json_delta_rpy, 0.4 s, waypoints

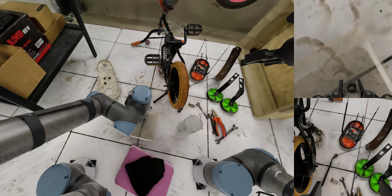R 373 -386 423, 48 2 -87, 1 -100 -2, 88. L 291 14 30, 0 0 -100, 72 -70 0, 24. Camera 67 7 743, 45 -3 -89, -1 -100 3

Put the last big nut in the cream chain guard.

{"left": {"position": {"x": 2.7, "y": 3.5, "z": -4.5}, "rotation": {"roll": 0.0, "pitch": 0.0, "yaw": 16.5}}}
